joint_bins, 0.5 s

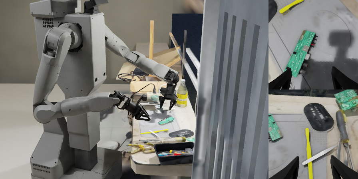R joints 16 -14 12 121 -4 -48 9, 488 -107 110, 75 33 -58, 41 -91 0, 49. L joints 30 46 -47 -93 2 12 69, 531 134 81, -7 -61 -79, -98 18 -6, 61. Camera 977 -1649 872, -33 88 -34, 94 35 0

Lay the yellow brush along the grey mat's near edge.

112 120 139 113 128 122 141 111 78 151 168 94 170 157 72 175
